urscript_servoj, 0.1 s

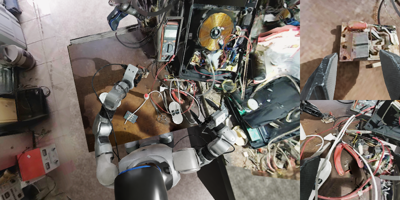R joints 18 -15 -72 -39 22 46 82, 161 -287 106, 90 35 -27, 35 -94 -3, 82. L joints -68 18 -37 22 -47 58 -2, 406 -48 24, 53 -54 -65, -70 -72 3, 42. Camera 199 -59 705, 8 -3 -100, -26 -96 1
servoj([0.3129, -0.2678, -1.2548, -0.6774, 0.3760, 0.8110, 1.4328]) # right
rq_move(0) # right
servoj([-1.1837, 0.3212, -0.6404, 0.3844, -0.8158, 1.0132, -0.0403]) # left
rq_move(123) # left

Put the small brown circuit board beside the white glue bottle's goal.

servoj([-1.2187, 0.3019, -0.6496, 0.4286, -0.7955, 0.9754, -0.0619]) # left
rq_move(125) # left
